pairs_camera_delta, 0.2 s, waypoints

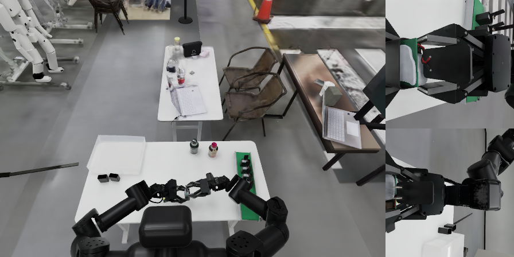R -23 356 1176, -96 26 13, -13 -79 60, 46. L -44 392 1220, 84 27 48, 10 78 -62, 56. Camera 1307, 3 -62 -78

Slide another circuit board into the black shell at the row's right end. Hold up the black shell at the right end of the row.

R: position x=+0 y=+1 z=+0 rotation rx=-0.1 ry=+0.0 rz=-0.1 grip=+30 | L: position x=+0 y=+0 z=+0 grip=-41
